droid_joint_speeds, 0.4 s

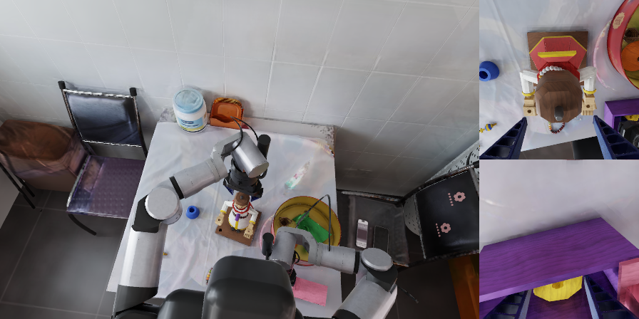R joints -60 -51 76 -116 -71 83 10, 199 -156 47, -17 -8 -98, -33 -94 14, 54. L joints -108 29 -78 -56 103 92 51, 438 13 277, 1 0 -100, -24 -97 0, 69. Camera 28 0 1264, 49 3 -87, 11 -99 2

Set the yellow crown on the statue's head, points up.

[0.00, 0.01, 0.00, 0.02, -0.01, 0.01, -0.01, 0.61, 0.00, 0.00, 0.00, 0.00, 0.00, 0.00, 0.00, 0.32]
